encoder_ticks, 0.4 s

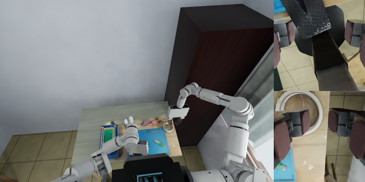R joints -154 -63 -49 74 -54 65 30, 547 -338 64, 1 0 -100, -5 -100 0, 43. L joints -121 -111 160 -103 -39 124 -81, 270 9 45, -15 -8 -99, -27 -96 12, 101. Camera -77 33 1257, 67 -4 -74, -10 -99 -3
297,1330,1493,2893,1428,2786,2391,43,673,779,3868,879,1601,3462,1128,101

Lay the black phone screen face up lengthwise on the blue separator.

297,1330,1493,2893,1428,2786,2391,40,692,761,3888,889,1634,3486,933,101
